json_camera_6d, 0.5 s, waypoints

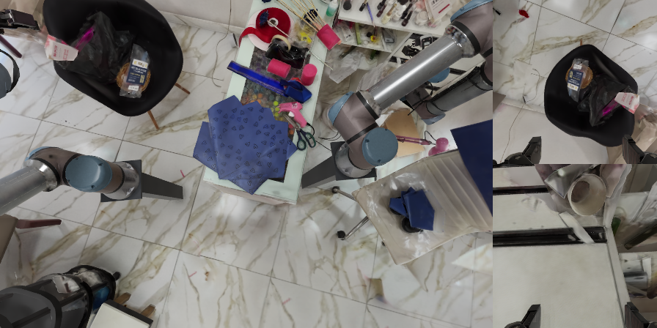R 814 -549 1197, 23 -64 73, -96 -28 6, 88. L -603 -364 666, -4 -31 95, -100 9 -1, 88. Camera 1014, -1 -18 -98
{"right": {"position": [0.814, -0.549, 1.197], "rotation": [-0.169, 0.715, 0.679, -0.958, -0.281, 0.057], "gripper": 0.088}, "left": {"position": [-0.603, -0.364, 0.666], "rotation": [0.081, 0.945, 0.316, -0.996, 0.090, -0.012], "gripper": 0.088}}

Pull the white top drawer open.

{"right": {"position": [0.812, -0.573, 1.201], "rotation": [-0.168, 0.716, 0.677, -0.960, -0.276, 0.055], "gripper": 0.088}, "left": {"position": [-0.603, -0.364, 0.666], "rotation": [0.081, 0.945, 0.316, -0.996, 0.090, -0.012], "gripper": 0.088}}
